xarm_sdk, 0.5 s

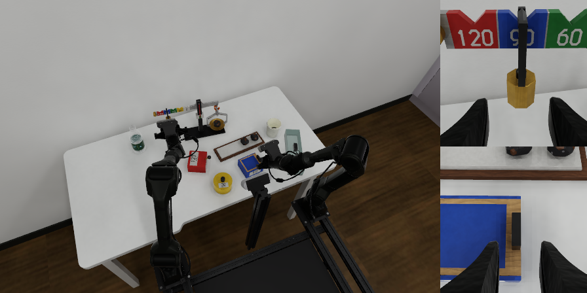R 251 -217 97, 67 3 -74, 4 -100 -1, 25. L 563 115 157, 96 -14 -26, -14 -99 0, 39. Camera -316 243 1181, 53 -23 -81, -40 -92 0
right.set_servo_cartesian([250.6, -216.6, 97.5, -179.5, -42.0, 2.1])
right.set_gripper_position(223)
left.set_servo_cartesian([562.5, 114.6, 157.1, -179.9, -75.1, -8.4])
left.set_gripper_position(344)

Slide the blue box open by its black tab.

right.set_servo_cartesian([271.8, -215.0, 70.2, -180.0, -41.6, 2.5])
right.set_gripper_position(217)
left.set_servo_cartesian([562.6, 114.7, 157.1, -180.0, -75.0, -8.3])
left.set_gripper_position(355)
